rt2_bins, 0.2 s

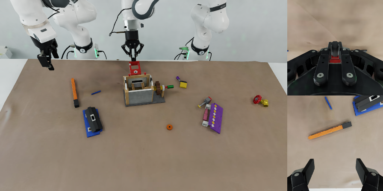R 441 -413 254, 1 0 -100, 100 -1 1, 76. L 229 -58 95, 49 7 -87, -12 99 1, 17. Camera 1073 -34 853, -60 3 -80, 2 100 3

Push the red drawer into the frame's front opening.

0 128 128 128 128 128 128 34 131 128 124 128 128 128 255
